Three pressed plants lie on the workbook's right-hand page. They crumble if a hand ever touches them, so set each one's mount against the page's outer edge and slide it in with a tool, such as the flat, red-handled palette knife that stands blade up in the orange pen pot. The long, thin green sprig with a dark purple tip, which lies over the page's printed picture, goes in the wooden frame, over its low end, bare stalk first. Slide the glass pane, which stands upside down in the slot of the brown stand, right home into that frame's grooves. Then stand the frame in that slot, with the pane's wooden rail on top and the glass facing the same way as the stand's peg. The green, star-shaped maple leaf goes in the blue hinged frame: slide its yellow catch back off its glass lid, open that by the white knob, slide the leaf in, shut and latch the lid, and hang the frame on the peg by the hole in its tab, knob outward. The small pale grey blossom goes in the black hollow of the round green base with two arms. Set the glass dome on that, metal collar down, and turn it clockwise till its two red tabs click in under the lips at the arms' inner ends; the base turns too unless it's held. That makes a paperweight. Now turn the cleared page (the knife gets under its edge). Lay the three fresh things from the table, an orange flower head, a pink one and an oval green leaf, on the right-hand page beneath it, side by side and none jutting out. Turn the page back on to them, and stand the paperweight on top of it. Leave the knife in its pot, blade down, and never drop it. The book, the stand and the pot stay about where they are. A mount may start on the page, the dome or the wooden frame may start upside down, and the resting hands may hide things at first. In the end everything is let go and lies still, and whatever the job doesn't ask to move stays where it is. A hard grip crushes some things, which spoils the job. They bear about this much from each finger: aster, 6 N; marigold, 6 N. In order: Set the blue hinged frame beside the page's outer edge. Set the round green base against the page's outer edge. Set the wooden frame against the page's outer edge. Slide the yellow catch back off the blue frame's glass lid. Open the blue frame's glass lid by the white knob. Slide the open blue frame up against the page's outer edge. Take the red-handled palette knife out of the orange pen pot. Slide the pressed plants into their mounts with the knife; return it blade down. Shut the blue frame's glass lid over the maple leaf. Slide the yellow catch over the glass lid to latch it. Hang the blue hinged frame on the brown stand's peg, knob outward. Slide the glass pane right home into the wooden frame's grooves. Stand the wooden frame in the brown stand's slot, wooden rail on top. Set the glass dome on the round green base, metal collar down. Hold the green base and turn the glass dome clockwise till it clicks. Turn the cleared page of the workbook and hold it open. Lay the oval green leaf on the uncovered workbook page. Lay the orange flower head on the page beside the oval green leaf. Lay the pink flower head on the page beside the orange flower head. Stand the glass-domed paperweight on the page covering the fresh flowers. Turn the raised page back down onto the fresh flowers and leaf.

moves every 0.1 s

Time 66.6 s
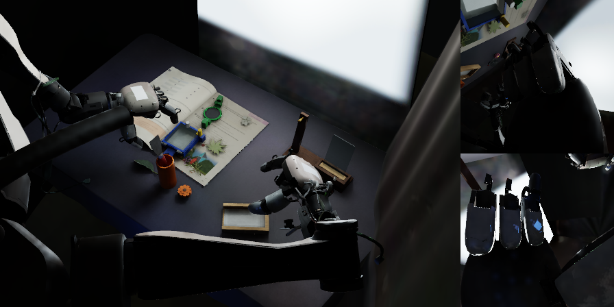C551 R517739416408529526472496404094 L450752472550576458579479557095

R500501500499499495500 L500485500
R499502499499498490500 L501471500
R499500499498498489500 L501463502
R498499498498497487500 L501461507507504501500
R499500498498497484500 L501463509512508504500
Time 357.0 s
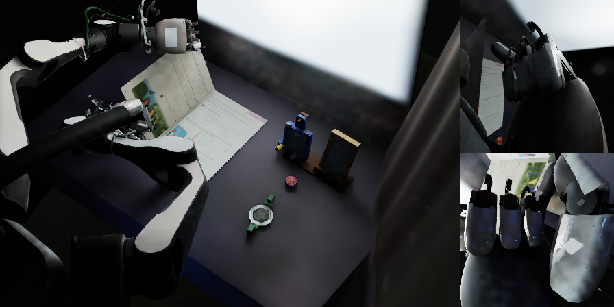C551 R438753459507600497465499406000 L469732536533591526594471485028

R504465508504484499500
R511457513505481501500
R517456516506481502500
R529464517505481503500
R536470518504481504500
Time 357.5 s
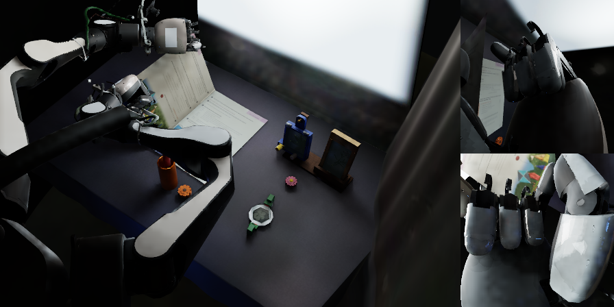C551 R443736465504600506499506400000 L469732536533591526594471485028

R544479516502484504500
R548486513501487504500
R542491510501490503500
R541499505501491502500
R541506502500491501500
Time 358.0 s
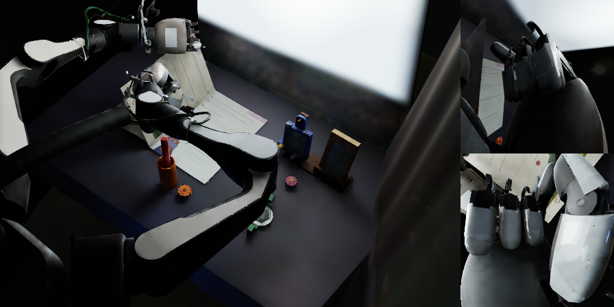C551 R460731470499600508521508403000 L469732536533591526594471485028

R541509500499491501500
R541517497499493500500
R539523496499494499500
R535526494498493498500
R529530492498495497500
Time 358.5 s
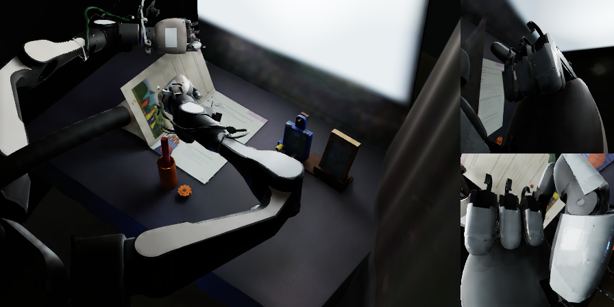C551 R475740469500600506536506407000 L469732536533591526594471485028

R524533491498496497500
R519536490497496497500
R511538491497497497500
R507537493498498497500
R503535493
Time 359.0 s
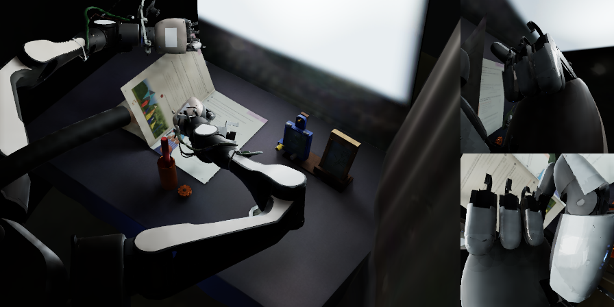C551 R483755465505600504540502408000 L469732536533591526594471485028

R498526495
R496521497499498499500
R496519498
R497516499
R497514499
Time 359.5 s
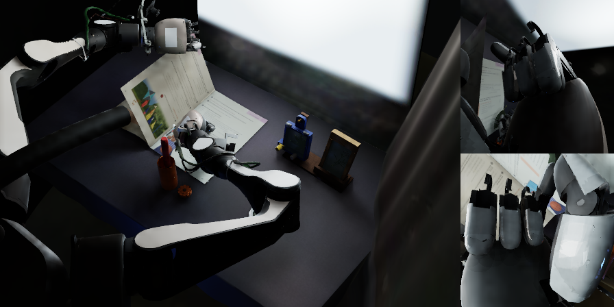C551 R482766464506600503541501409000 L469732536533591526594471485028

R497512499
R497510499
R497508500
R498508500
R498509500
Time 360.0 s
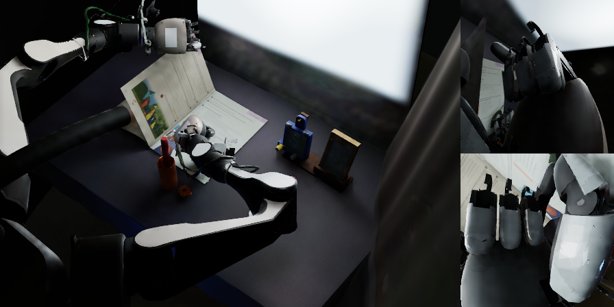C551 R482770463506600503541500409000 L469732536533591526594471485028

R498508500
R498504500
R497502500
R497501501
R498500501
R498500500
R498500500
R498500500
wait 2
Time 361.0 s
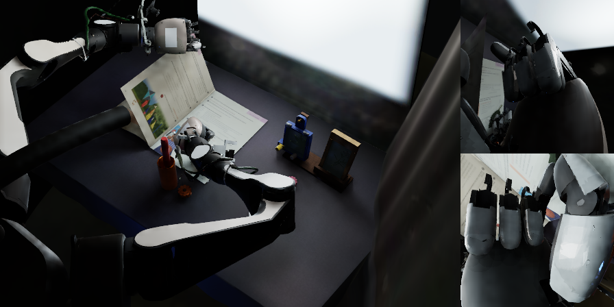C551 R482771463506600503542500409000 L469732536533591526594471485028

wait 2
R499500501500499499515
R498500502500499499515
R498500502500500500526
R499500502500500500523
R500500502500500500517
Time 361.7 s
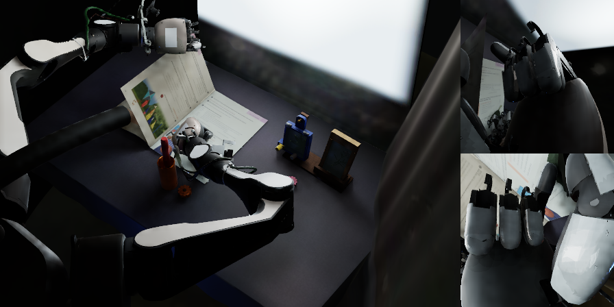C551 R481772463506600502542500409018 L469732536533591526594471485028

R500500501500500500511
R501484499500502501514
R501468497500503501512
R500465491499509506515
R502472484499515509512
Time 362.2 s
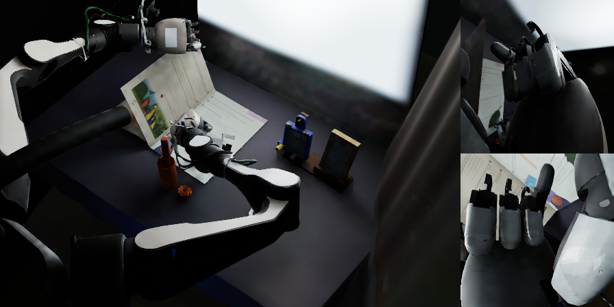C551 R480764462502600501537500407028 L469732536533591526594471485028

R505481480499517509517
R504487477498517509514
R503489477498517509511
R501491477498517509508
R498493478499517509506
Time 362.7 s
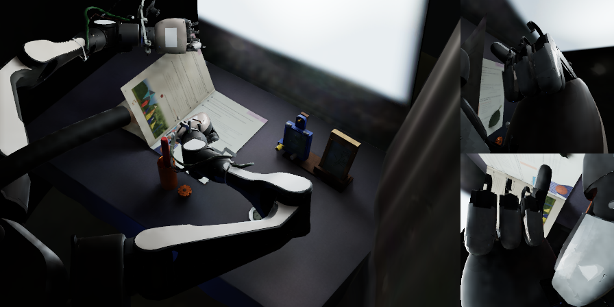C551 R479758451482598499505500400040 L469732536533591526594471485028

R496495478500517509505
R493499477501517509512
R491501476501517508512
R490505477500515507511
R489506481500513507508
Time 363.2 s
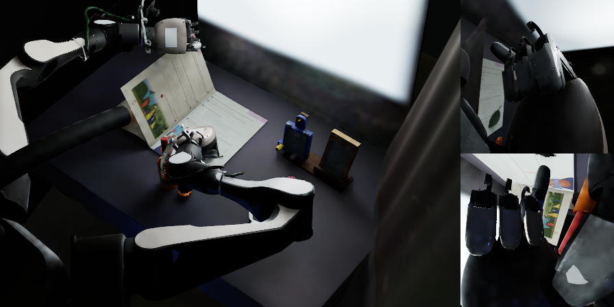C551 R475757442467594509475500403047 L469732536533591526594471485028

R490505486501510505506
R491506489501507503507
R492506492501506503507
R493506493500505502506
R493505494500504502506
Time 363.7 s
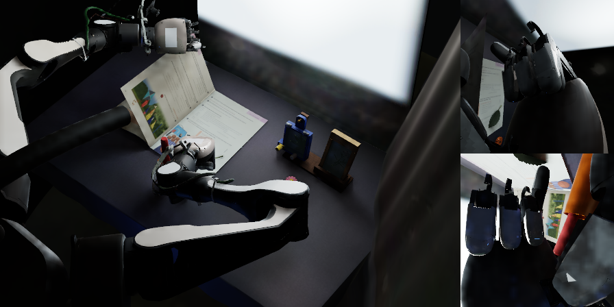C551 R472760438462591515462500407050 L469732536533591526594471485028

R493505495500504502505
R493505495500504502505
R494505495501504502505
R496503496
R498502497
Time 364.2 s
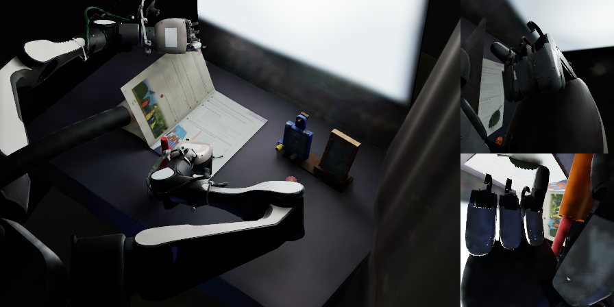C551 R470761436460590519457500410051 L469732536533591526594471485028

hold
hold
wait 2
R500509498
R500516498
R499517497
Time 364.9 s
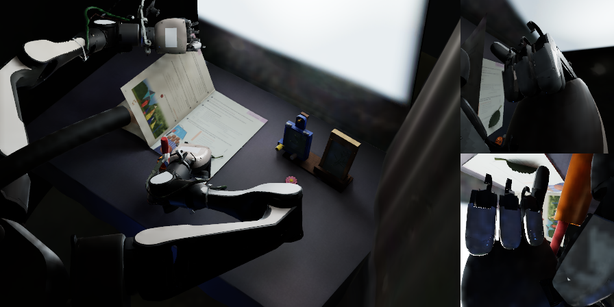C551 R469764435460590519457500409051 L469732536533591526594471485028

R501515498
R500512500
R500510500
R500507500
R500507500
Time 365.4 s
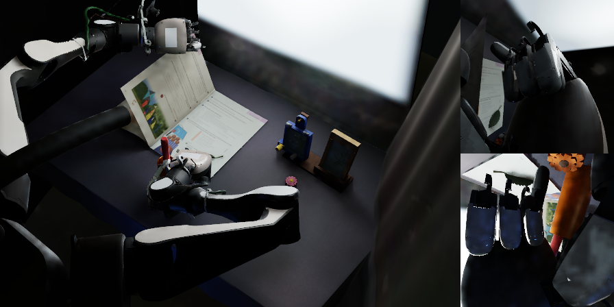C551 R469769435460590519457500410051 L469732536533591526594471485028

R501508501
R501509500
R501508499
R500505500
R500503500
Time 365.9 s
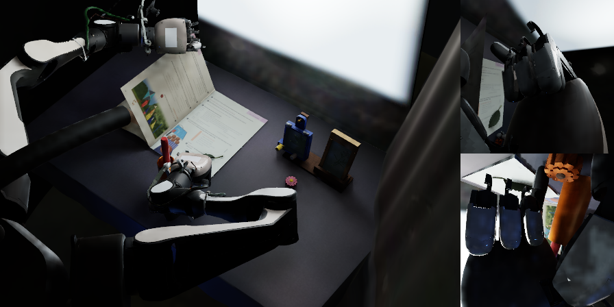C551 R469772435460590519457500410051 L469732536533591526594471485028

hold
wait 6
R501500500500500500495
R500500500500500500495
R500500500500500500495
R501500500500500500495
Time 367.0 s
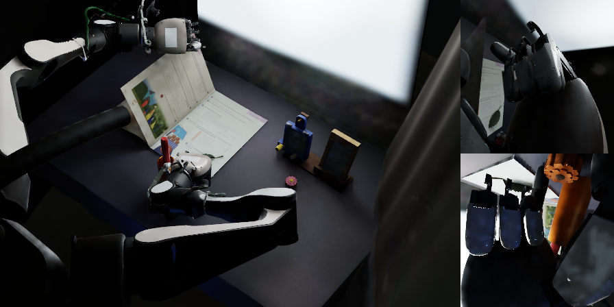C551 R469772435460590519457500409051 L469732536533591526594470485028

R501500500500500500495
R501499500500500500495
R500500500500500500495
R500500500500500500495
R500500500500500500495
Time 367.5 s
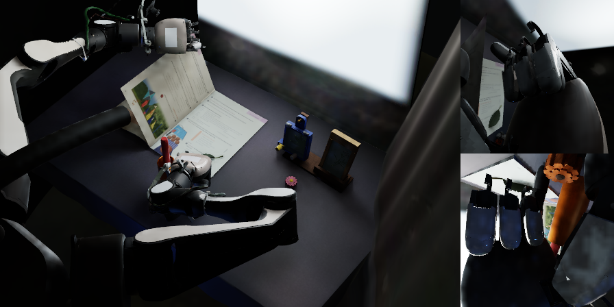C551 R469772435460590519458500409044 L469732536533591526594470485028

R500500500500500500495
R500500500500500500495
R500500500500500500495
R500500500500500500495
R500500500500500500495
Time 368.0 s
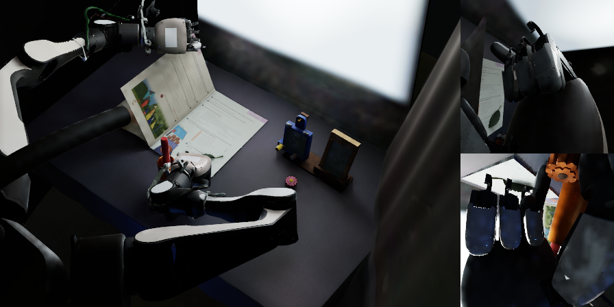C551 R469772435460590519458500409037 L469732536533591526594470485028

R500500500500500500495
hold
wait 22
R500495500
R500491500
R503483501
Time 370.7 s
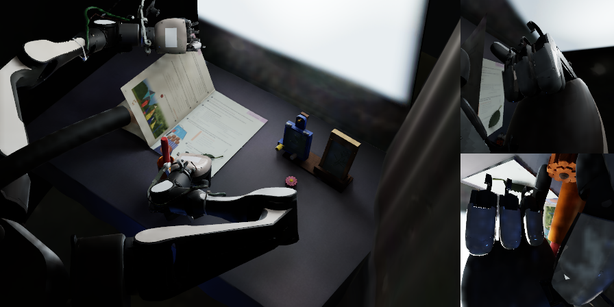C551 R469771434460590517457498410033 L469732536533591526594470485028

R504476503
R504482504
R503492502
R502498500
hold
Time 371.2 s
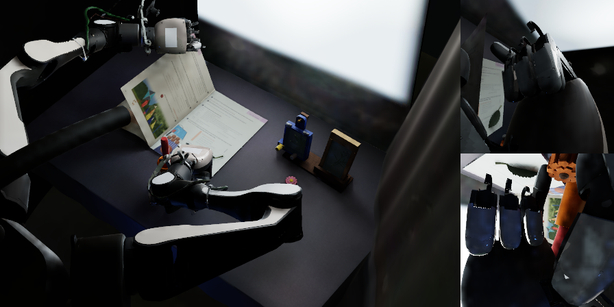C551 R470765436460590519457500410033 L469732536533591526594470485027

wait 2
R511493507499499499500
R522485515499497499500
R530479521501497500500
R532481528502498499500
R533488530501498499500
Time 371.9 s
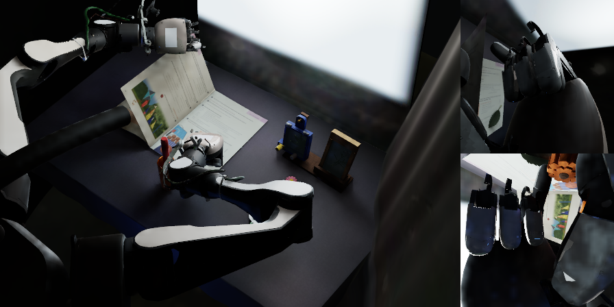C551 R478760443459590514463498407033 L469732536533591526594470485027

R529490531501498500500
R525493533501497500500
R523497536501497500500
R521499537501497500500
R519500537501497500500
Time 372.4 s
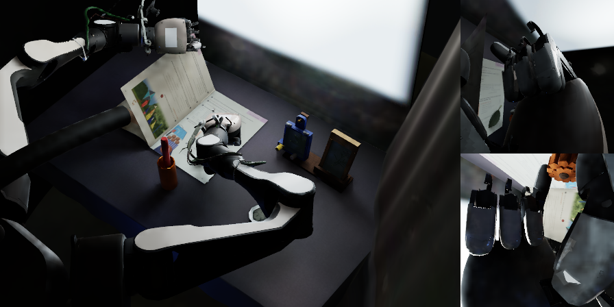C551 R489758458459590512469499405033 L469732536533591526594470485027

R516500538501496500500
R515501537501496501500
R512507537501496501500
R509513535500497500500
R506515530500497500500
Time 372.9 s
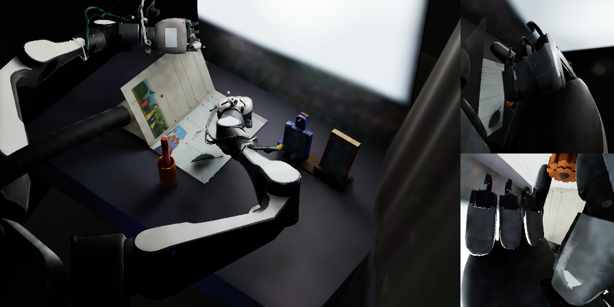C551 R497761474458590511475500403033 L469732536533591526594470485027

R501512523
R498513515
R498515510500499501500
R498514507
R498512506499498500500
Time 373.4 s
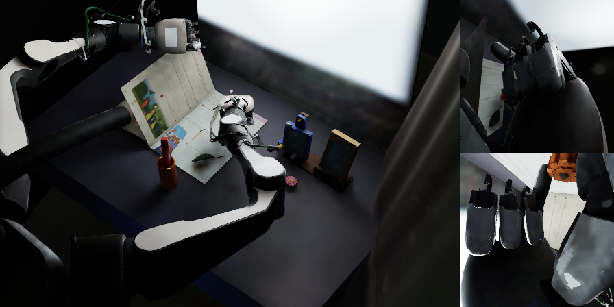C551 R498766480457590510476500403033 L469732536533591526594470485027

R498508505
R498507503
R497507501
R498509500
R498509500
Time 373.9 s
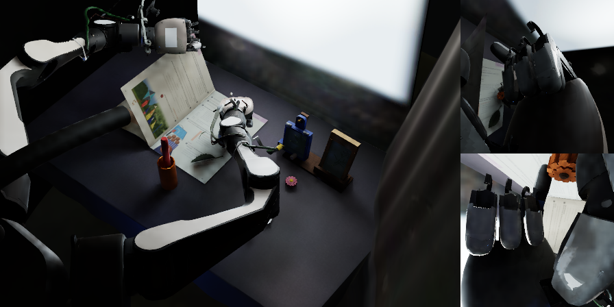C551 R498770481457590510477500403033 L469732536533591526594470485027

R499508500
R498504500500500500510
R499502501500500500510
R498500501500500500505
hold
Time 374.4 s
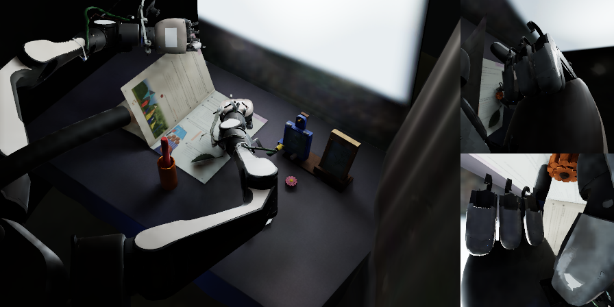C551 R497771481457590510477499403034 L469732536533591526594470485027

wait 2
R499500501500500500513
R499500500500500500513
R500500500500500500511
R501500500500500500508
R501500500500500500506
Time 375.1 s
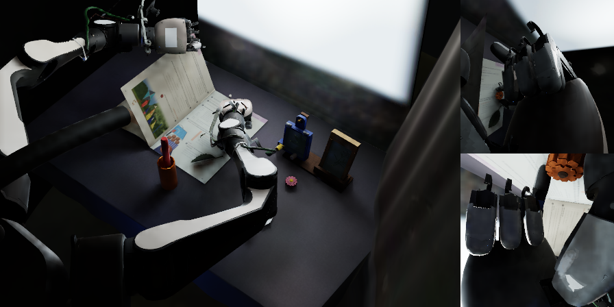C551 R497771481457590509477499403042 L469732536533591526594470485027

R500500500500500500505
R501500500500500500505
R500500500500500500505
R501500500500500500505
R500500500500500500505
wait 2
R501484499
R501468498500499500500
R510463485500493499505
R521464473500487497505
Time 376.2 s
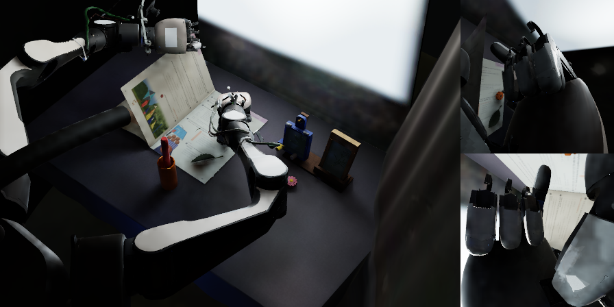C551 R497762478459591505486499401043 L469732536533591526594470485027

R529475465500487497506
R533484465501490497506
R530489469501492497505
R528492470501492497505
R529494469501492496505
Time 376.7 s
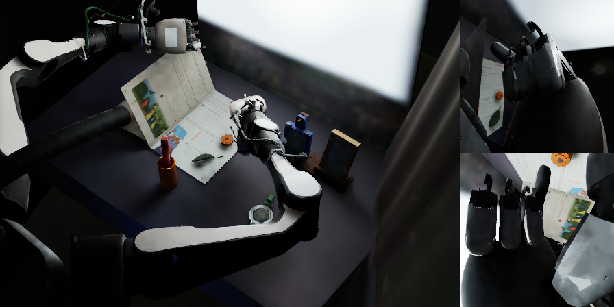C551 R509755464465594499505501400045 L469732536533591526594470485027

R528495470501492496505
R532497471502494495505
R534499472503494494505
R532501473503495494505
R533504474503497494506
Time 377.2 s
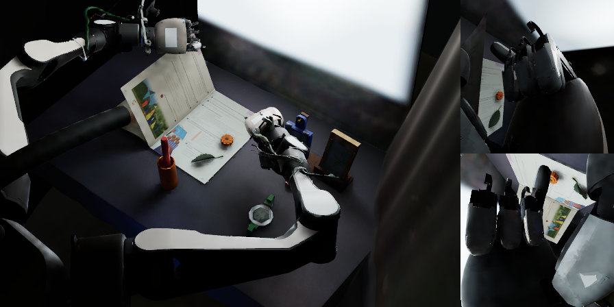C551 R523754452476597499518504402046 L469732536533591526594470485027

R533506476503497494506
R530507479503497494505
R520504487502499496505
R516506492501500497505
R515508495501499496500
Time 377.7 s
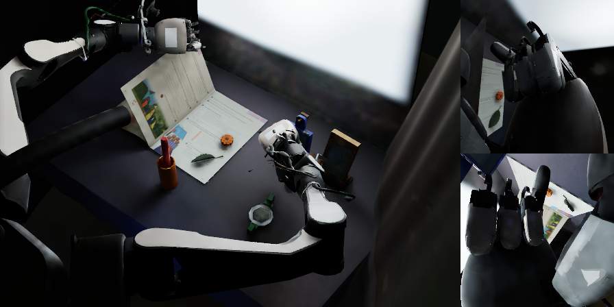C551 R533757445484599503523506403047 L469732536533591526594470485027

R514509496501499496500
R513509496501499497500
R509507498501499498500
R507505499501499498500
R506505499500499498500
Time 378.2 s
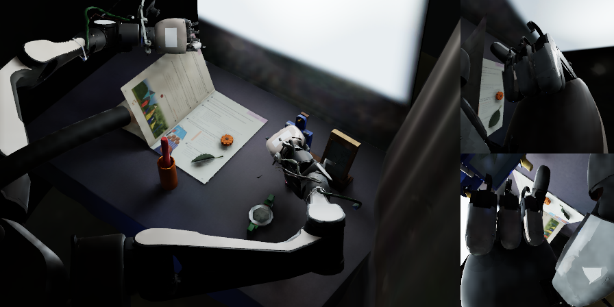C551 R538760444489599504524507403047 L469732536533591526594470485027

R505505499500499498500
R506505499
R505504499501500498500
R503503499
R499502499
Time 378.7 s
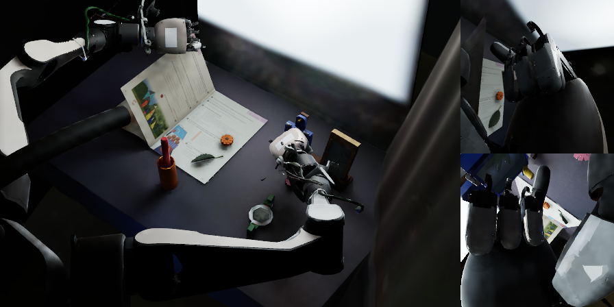C551 R541761444493600505525507403047 L469732536533591526594470485027

R498501500
hold
R498501500
R498500500
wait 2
R500509500
R500516501
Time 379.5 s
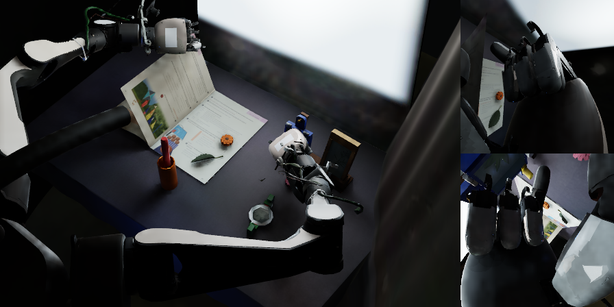C551 R541763444492600506525508403047 L469732536533591526594470485027

R499517501
R499514500
R499511501
R499510500
R500508500
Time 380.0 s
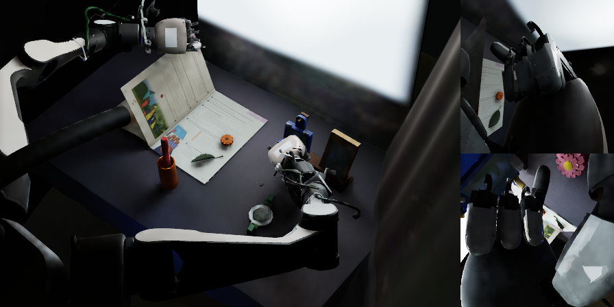C551 R541769444492600505525507403047 L469732536533591526594470485027

R499507500
R500507500
R500508500
R500508500
R500505501
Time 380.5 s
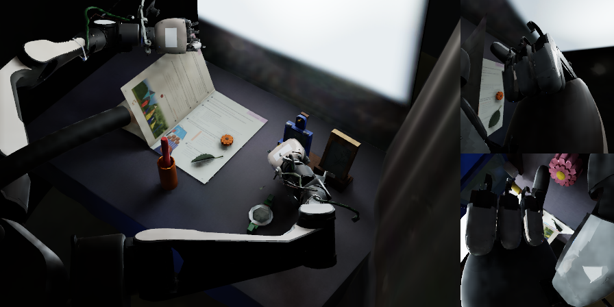C551 R541772444492600506525507403047 L469732536533591526594470485027

hold
hold
R499502500
R499502500
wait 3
R499501500497500500495
R499500499495500499495
R500500500497500499495
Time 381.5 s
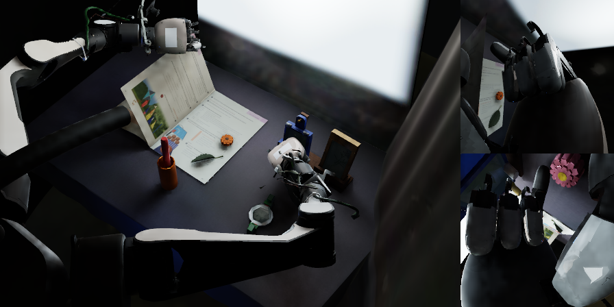C551 R541772444492600503525504403048 L469732536533591526594470485027

R501499500499500499495
R501499499500500500495
R500499499500500500495
R500499500500500500495
R500499500500500500495
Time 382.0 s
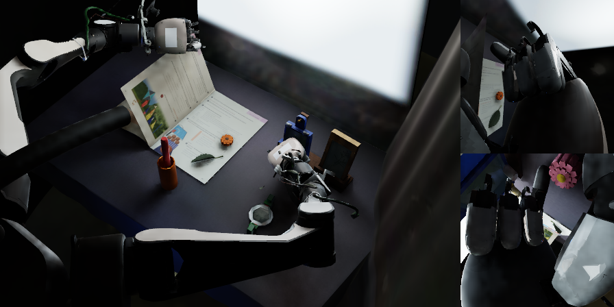C551 R541772444493600502525504403042 L469732536533591526594470485027

R501498500500500500495
R501499500500500500495
R501499500500500500495
R500500500500500500495
R500500500500500500495
